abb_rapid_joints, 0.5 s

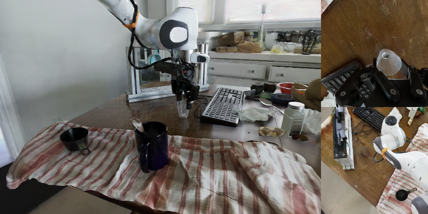R joints 0 65 3 -61 -3 127 1, 769 31 52, 0 1 -100, -2 100 1, 51. Camera 290 -533 337, 51 78 -37, 83 -56 -3
MoveAbsJ [0.3,64.6,3.0,-60.7,-2.5,127.3,1.2], vmax, fine, tool0;
g_MoveTo 51.3;

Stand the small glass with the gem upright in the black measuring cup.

MoveAbsJ [0.4,62.7,2.7,-62.6,-2.5,127.3,1.3], vmax, fine, tool0;
g_MoveTo 11.5;
